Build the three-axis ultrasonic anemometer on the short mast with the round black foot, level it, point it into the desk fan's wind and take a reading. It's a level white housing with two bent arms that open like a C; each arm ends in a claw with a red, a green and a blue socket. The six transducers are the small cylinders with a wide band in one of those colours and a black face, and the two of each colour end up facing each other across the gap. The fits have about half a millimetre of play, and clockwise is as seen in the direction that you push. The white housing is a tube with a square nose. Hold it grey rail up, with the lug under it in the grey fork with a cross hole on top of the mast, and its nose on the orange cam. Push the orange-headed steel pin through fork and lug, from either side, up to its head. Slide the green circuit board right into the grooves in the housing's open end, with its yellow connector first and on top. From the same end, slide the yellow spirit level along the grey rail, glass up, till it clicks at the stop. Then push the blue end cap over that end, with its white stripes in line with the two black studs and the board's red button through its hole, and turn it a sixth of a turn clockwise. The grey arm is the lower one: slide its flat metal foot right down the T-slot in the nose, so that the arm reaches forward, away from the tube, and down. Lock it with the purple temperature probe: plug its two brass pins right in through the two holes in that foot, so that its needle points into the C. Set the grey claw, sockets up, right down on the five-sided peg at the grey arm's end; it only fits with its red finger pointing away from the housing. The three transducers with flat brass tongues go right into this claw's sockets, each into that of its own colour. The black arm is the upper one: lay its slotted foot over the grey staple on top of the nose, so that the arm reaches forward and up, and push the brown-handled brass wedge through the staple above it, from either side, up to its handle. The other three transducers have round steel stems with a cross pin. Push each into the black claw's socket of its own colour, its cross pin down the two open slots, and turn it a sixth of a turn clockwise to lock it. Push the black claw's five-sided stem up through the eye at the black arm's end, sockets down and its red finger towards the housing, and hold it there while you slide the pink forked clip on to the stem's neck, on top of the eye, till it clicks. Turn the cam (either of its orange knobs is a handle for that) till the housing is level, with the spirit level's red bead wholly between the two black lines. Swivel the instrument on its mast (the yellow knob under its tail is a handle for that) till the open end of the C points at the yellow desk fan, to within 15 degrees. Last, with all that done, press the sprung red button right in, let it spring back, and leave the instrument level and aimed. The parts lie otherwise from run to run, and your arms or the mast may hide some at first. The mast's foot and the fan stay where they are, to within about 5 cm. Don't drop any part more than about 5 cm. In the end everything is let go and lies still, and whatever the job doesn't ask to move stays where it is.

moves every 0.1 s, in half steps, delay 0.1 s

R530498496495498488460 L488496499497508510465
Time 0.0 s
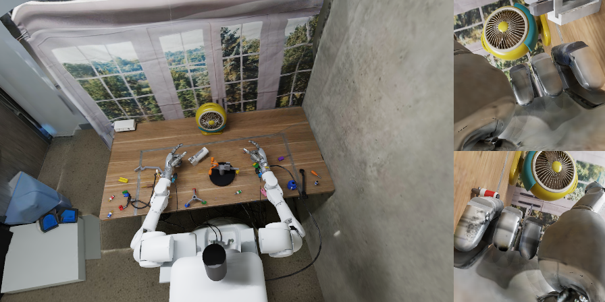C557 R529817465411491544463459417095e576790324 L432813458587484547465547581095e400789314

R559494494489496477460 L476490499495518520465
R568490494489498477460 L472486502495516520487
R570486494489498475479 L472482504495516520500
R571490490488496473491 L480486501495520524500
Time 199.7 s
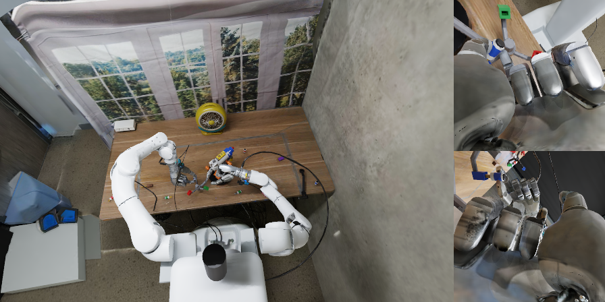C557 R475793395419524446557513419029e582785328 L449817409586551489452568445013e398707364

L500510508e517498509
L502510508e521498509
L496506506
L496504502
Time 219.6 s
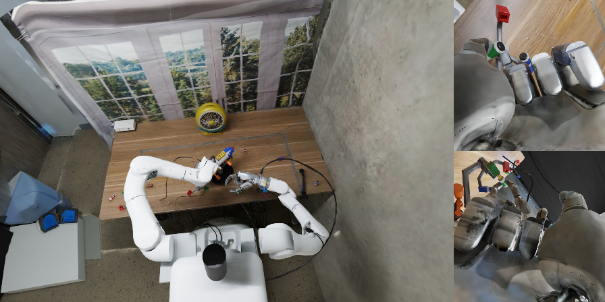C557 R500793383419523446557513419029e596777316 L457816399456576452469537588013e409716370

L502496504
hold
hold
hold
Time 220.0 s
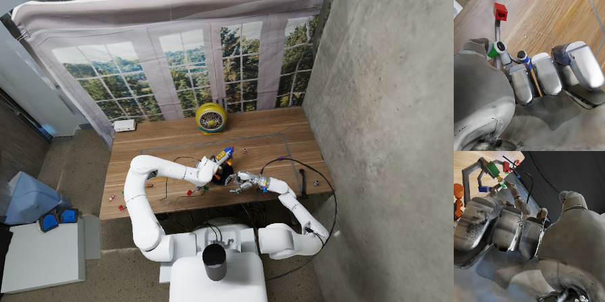C557 R500793383419523446557513419029e596777316 L457816400456576453470536588013e409715370

hold
hold
L502498500502504502490
L502498500506508504490
L502500500504506502490
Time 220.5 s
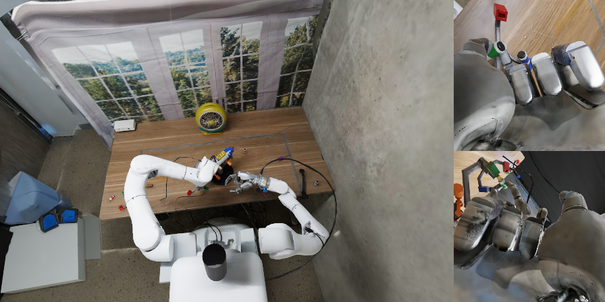C557 R500793383419523446557513419029e596777316 L457815400455577454470535589013e409715370

L502502498
L502504500e514482503
L504504500e516480503
L502498506
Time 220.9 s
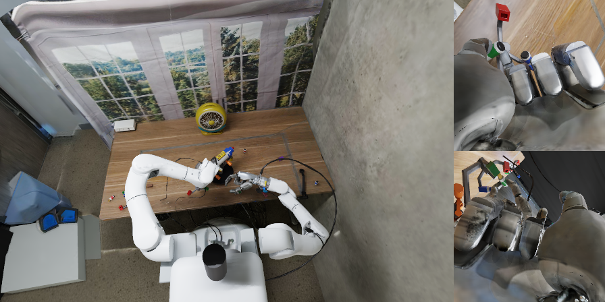C557 R500793383419523446557513419029e596777316 L458816399454576455472535589013e411713371

L502498504
L502502500
L502504500
L502504500
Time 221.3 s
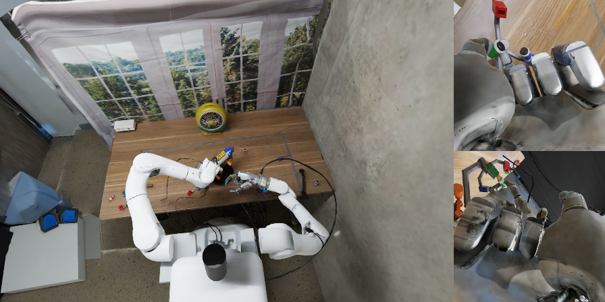C557 R500793383419523446557513419029e596777316 L458816400453577456472534590013e412712371

L502504498e510494503
L504504498e512492503
L502502502
L504506502
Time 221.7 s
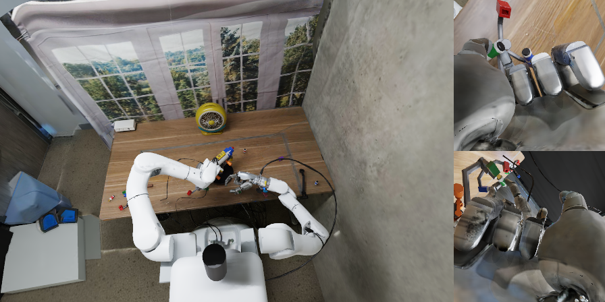C557 R500793383419523446557513419029e596777316 L459817399453577456472535590013e414711371

L508508500
L510510499
L508508498
L504504498
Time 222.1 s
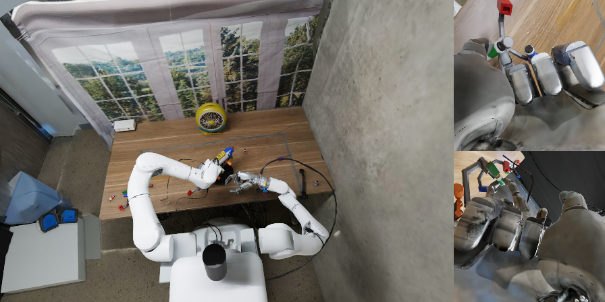C557 R500793383419523446557513419029e596777316 L460818399453577456472534590013e415712372

L504504498
L504504500
L504504500
L504504500
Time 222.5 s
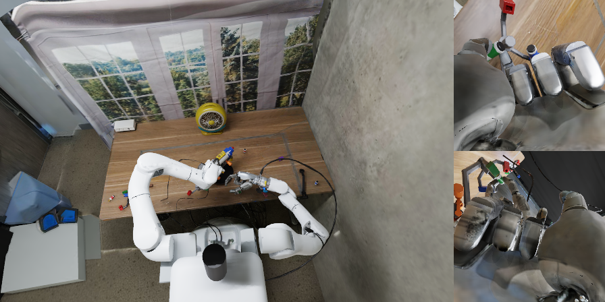C557 R500793383419523446557513419029e596777316 L460819399453577456472534590013e416713372

L504504498
L504504498
L504504500
L504504500
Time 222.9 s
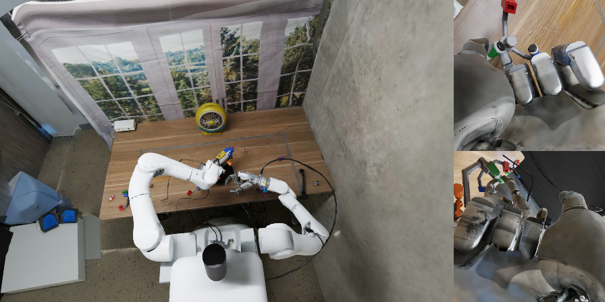C557 R500793383419523446557513419029e596777316 L461819399453577456472534590013e416713372

hold
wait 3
L502500500500500500514
L500500500500500500511
L500500500500500500509
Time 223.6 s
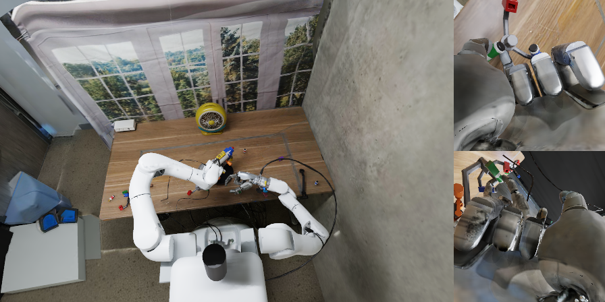C557 R500793383419523446557513419029e596777316 L461819399453577456472534590016e417714372

hold
hold
hold
L496488504
L490474507
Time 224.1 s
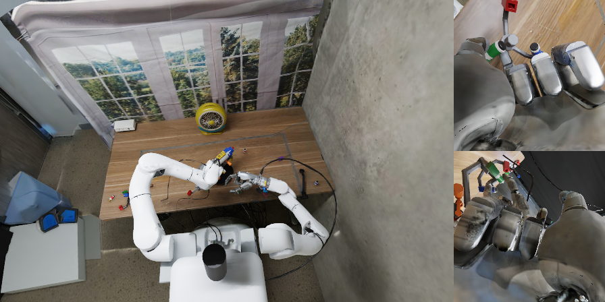C557 R500793383419523446557513419029e596777316 L461819399453577456472534590019e416713372

L485458511
L483450513
L464456524510492493507
L446466533519484487507
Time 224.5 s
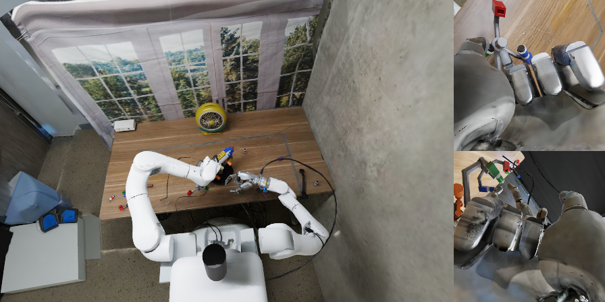C557 R500793383419523446557513419029e596777316 L458812401454578457472533590021e412709370

L449480523515484489500
L449480521513484487500
L444476527517484485500
L449480523517484487500
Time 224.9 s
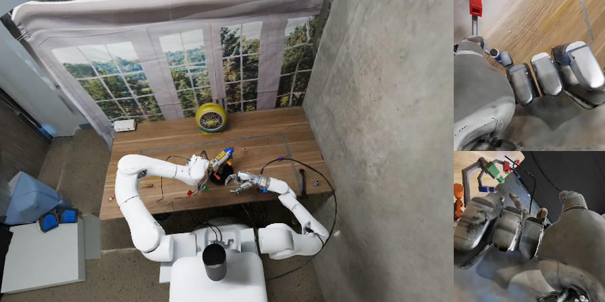C557 R500793383419523446557513419029e596777316 L448807407466586462465526590025e399709365

L451482519515482487500
L445484517517478485500e419592441
L449492509511480487500
L448498503509480485500
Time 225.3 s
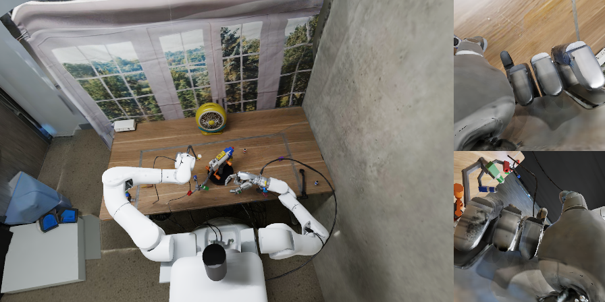C557 R500793383419523446557513419029e596777316 L438802414477593470457518589025e383718355

L441482520515480485500
L447482521513484487500
L447482521513484487500
L442478525517484485500
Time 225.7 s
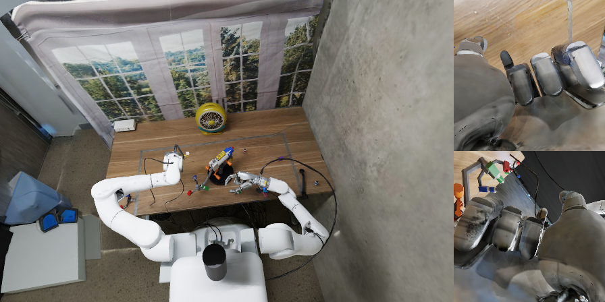C557 R500793383419523446557513419029e596777316 L427799417490597477448514584025e374725345

L442478525515482485500
L441478522515484487500
L438476526515484487500
L434474528515482487500
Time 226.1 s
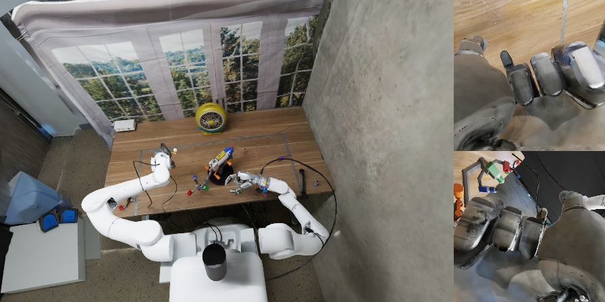C557 R500793383419523446557513419029e596777316 L416795423502599487440511579025e367729334

L434474528515482487500
L430474528515484489500
L428474528515484489500
L451480519510488495500
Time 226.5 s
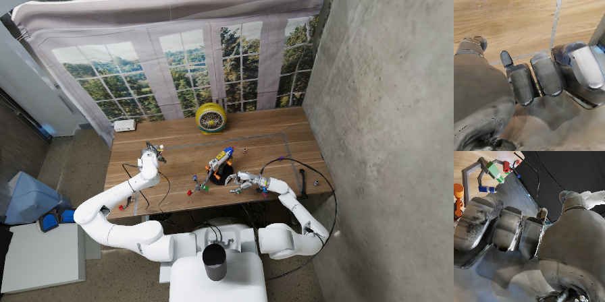C557 R500793383419523446557513419029e596777316 L404790428512599497433510573025e364730324

L451480519510490495500e494506474
L445482521510488493500e494504470
L424478523511484491500
L449484515506490494500
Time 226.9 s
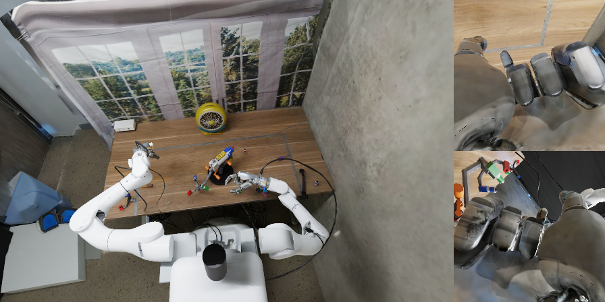C557 R500793383419523446557513419029e596777316 L394787432517598506427509568025e362729318

L449482517506492496500
L443484519508490494500
L425480521508488494500
L447484515506492498500
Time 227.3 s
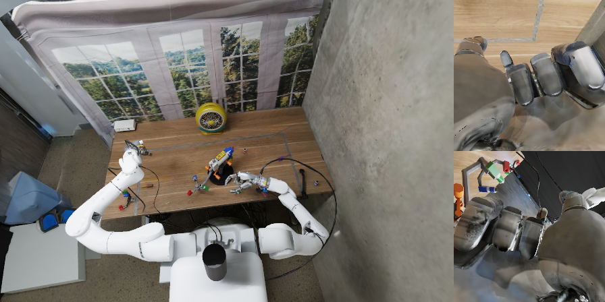C557 R500793383419523446557513419029e596777316 L383783435521597512423509564025e361727314

L447486513504492498500e499506488
L441488512504494496500e501506488
L425488513504492496500
L449496507502494498500
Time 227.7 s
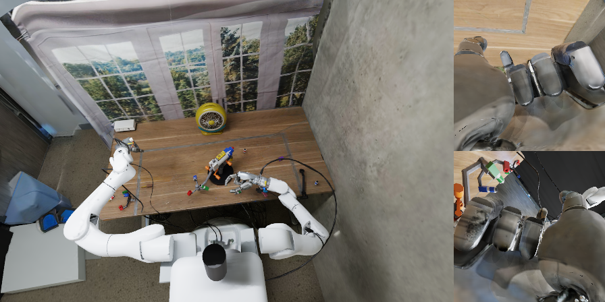C557 R500793383419523446557513419029e596777316 L372780439522596516421508560025e361727312

L450498505500494500500
L440496506500496502500
L423494507500494502500
L450498503
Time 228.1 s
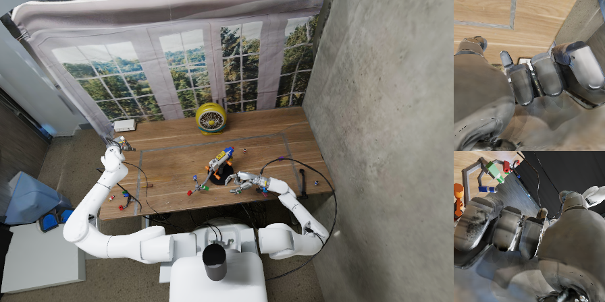C557 R500793383419523446557513419029e596777316 L360779440520596518418507557025e361728310

L450504499498498504500
L438506496496500506500
L424510493494500506500
L450508495
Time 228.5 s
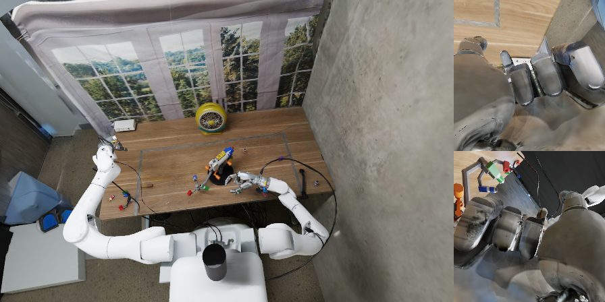C557 R500793383419523446557513419029e596777316 L349779440517597516418505557025e361728310

L455516487496500506500
L447524481495502510500e501514488
L433532474493502512500
L459526479494502506500
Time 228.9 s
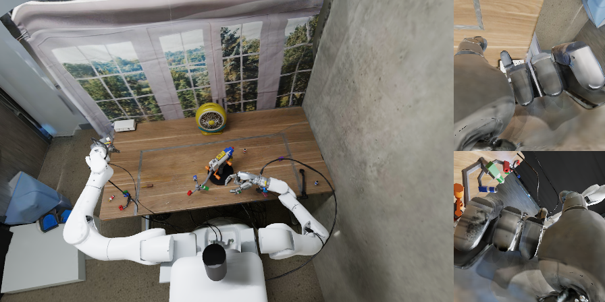C557 R500793383419523446557513419029e596777316 L338782438511598514418502557025e361729308

L466532474
L460536467498502502500e501518476
L449550457496500504500
L468540470
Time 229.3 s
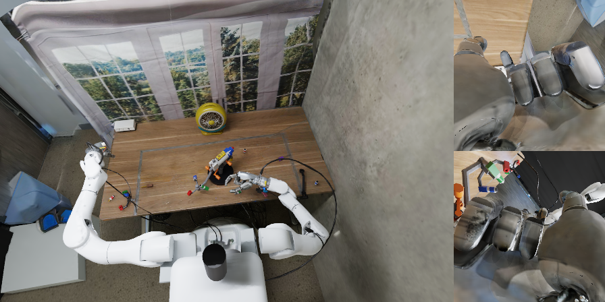C557 R500793383419523446557513419029e596777316 L330787433509599511419500558025e361731305

L474542466
L474542462e504548466
L467556450e507570458
L486546465500498494500
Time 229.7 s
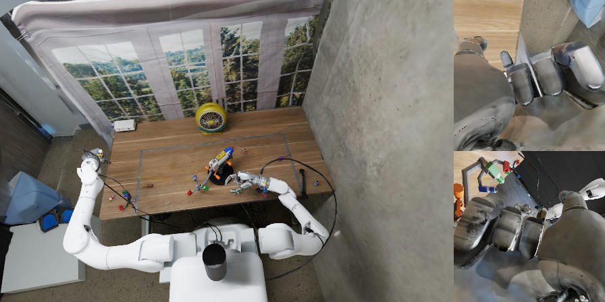C557 R500793383419523446557513419029e596777316 L323795427506599510419499559025e361735300

L488540465
L484544461
L481560449e512556461
L488544463e512550475
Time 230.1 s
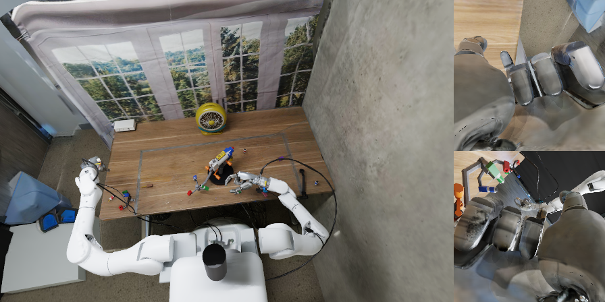C557 R500793383419523446557513419029e596777316 L320804419507599510419500559025e362744294

L494540466
L492542463
L489558451
L494544464
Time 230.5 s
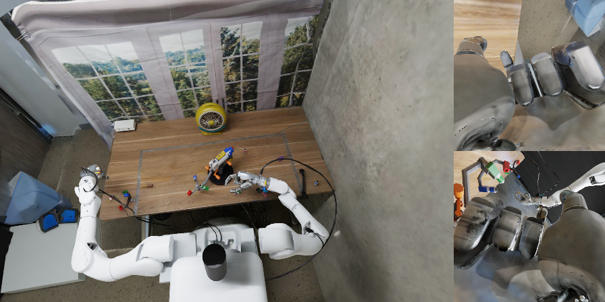C557 R500793383419523446557513419029e596777316 L317812412508599511419500558025e364751288

L494542464
L494544460
L495560448
L500544464
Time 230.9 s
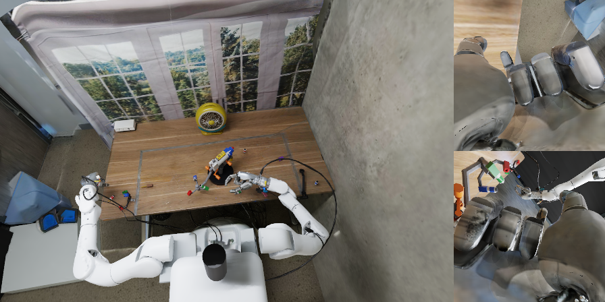C557 R500793383419523446557513419029e596777316 L316821404508599511419500558025e366755282

L500536468
L498534470
L500538468
L500534472
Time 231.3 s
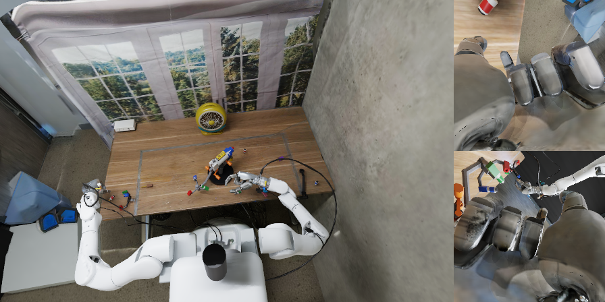C557 R500793383419523446557513419029e596777316 L316829398508599510419500558025e368757278

L499524478
L499520482
L499514488
L500514494
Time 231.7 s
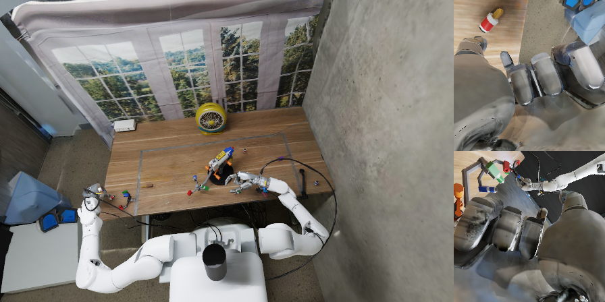C557 R500793383419523446557513419029e596777316 L316833394508599510419501558025e369758275

L502514498
L504518500
L504516502
L502514502
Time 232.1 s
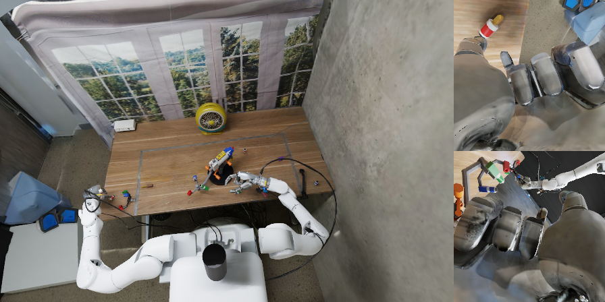C557 R500793383419523446557513419029e596777316 L315836393508599510419501558025e369759275

L502508502
hold
hold
hold
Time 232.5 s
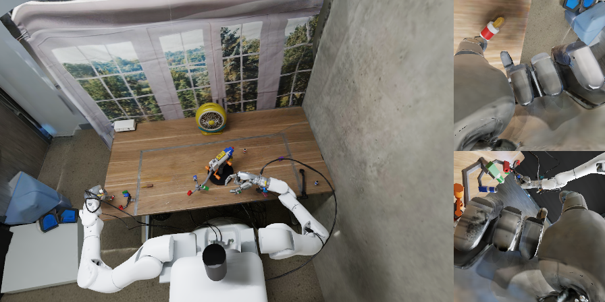C557 R500793383419523446557513419029e596777316 L316837393508599510419501558025e370760276

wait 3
L504518502504498498500
L506532504506498496500
L508540500506498494500
L504528502504498496500
L502522502
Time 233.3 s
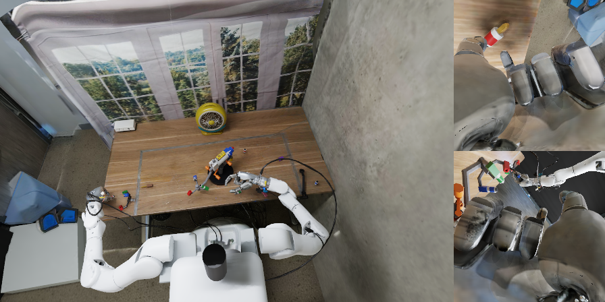C557 R500793383419523446557513419029e596777316 L316842394510599514418500557025e371763276

L502518502
L504516502
L502516502
L502510502
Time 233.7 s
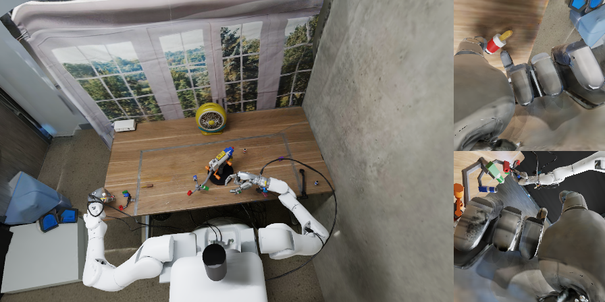C557 R500793383419523446557513419029e596777316 L317846394510598515418500557025e372764277

L500512500500500500496
L502512502
L502510500
L502504500500500498477
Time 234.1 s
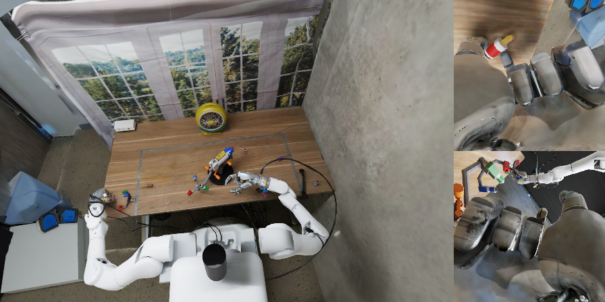C557 R500793383419523446557513419029e596777316 L317848395510598515418500557024e372765278

L500502500500500498477
L500500500500500500490
L500500500500500500490
L502502500500500500490
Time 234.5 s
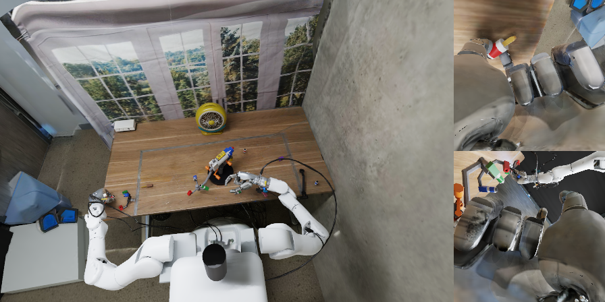C557 R500793383419523446557513419029e596777316 L317848395511598515418500557013e372765277

L500502500
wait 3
L508466468498500500490
L518432439496500502490
L527414421494500504490
L535418416494502504490
L543440426
